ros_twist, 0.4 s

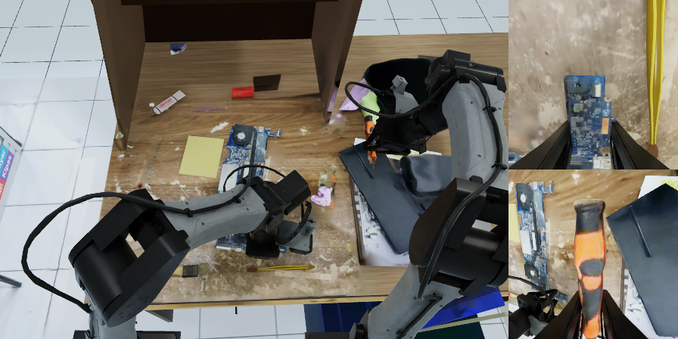R 380 -263 174, 17 40 -90, -2 -91 -41, 18. L 218 -48 14, -1 -10 -100, -100 9 0, 35. Camera -15 -12 787, 48 -1 -88, 1 -100 1

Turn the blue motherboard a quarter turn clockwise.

right_twist: {linear: {x: 0.000, y: 0.000, z: 0.000}, angular: {x: 0.00, y: 0.00, z: 0.00}}
right_gripper: {position: 0.000}
left_twist: {linear: {x: 0.000, y: 0.000, z: 0.000}, angular: {x: 0.00, y: 0.00, z: -0.01}}
left_gripper: {position: 0.000}
